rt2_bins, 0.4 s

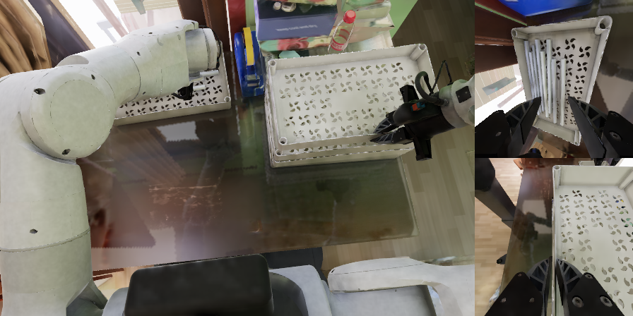R 289 -347 222, 2 50 -87, 100 -2 1, 4. L 551 84 122, 33 22 -92, -94 -3 -34, 47. Camera 96 -49 892, 27 1 -96, -11 -99 -4

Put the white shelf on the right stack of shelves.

0 127 129 109 128 128 128 255 128 128 128 128 128 128 102
